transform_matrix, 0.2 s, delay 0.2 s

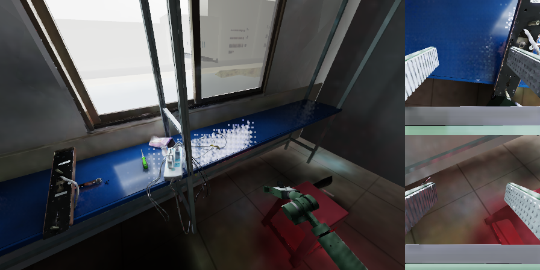R 658 -426 -189, 71 -2 -70, -3 -100 -1, 85. L 371 717 226, 32 21 -93, 56 -83 1, 85. Base. Head 0 34. Camera 109 1 581, 84 0 -55, 0 -100 -2
right matrix: 0.704 -0.027 0.710 0.658 -0.023 -1.000 -0.015 -0.426 0.710 -0.006 -0.704 -0.189; gripper: 0.085
left matrix: 0.766 0.560 0.317 0.371 0.520 -0.829 0.208 0.717 0.379 0.005 -0.925 0.226; gripper: 0.085
base: 0.000 0.000 0.000
head: 0.000 0.588

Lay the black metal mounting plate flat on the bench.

base: 0.018 -0.008 -0.034
